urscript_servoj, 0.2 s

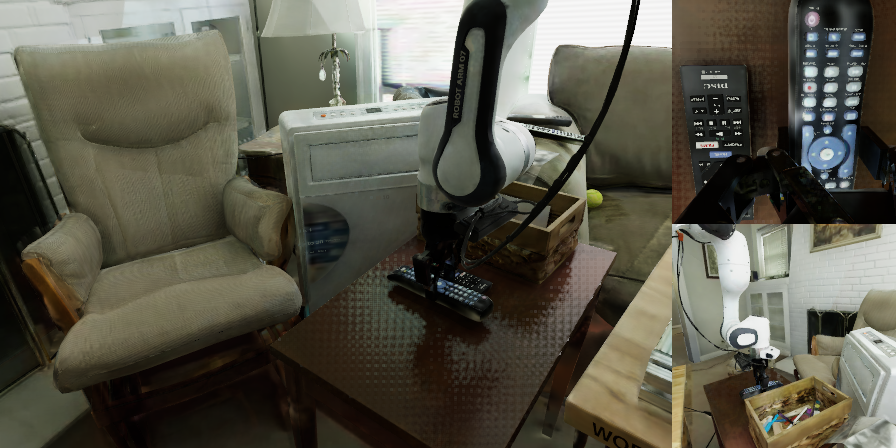R joints 6 46 4 -136 5 180 4, 416 85 33, -6 4 -100, -1 100 4, 51. Camera 38 683 541, 65 -60 -46, -70 -72 -6
servoj([0.1120, 0.8062, 0.0621, -2.3696, 0.0817, 3.1419, 0.0749])
rq_move(101)

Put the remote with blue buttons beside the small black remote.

servoj([0.1174, 0.8358, 0.0679, -2.3407, 0.0781, 3.1446, 0.0719])
rq_move(222)
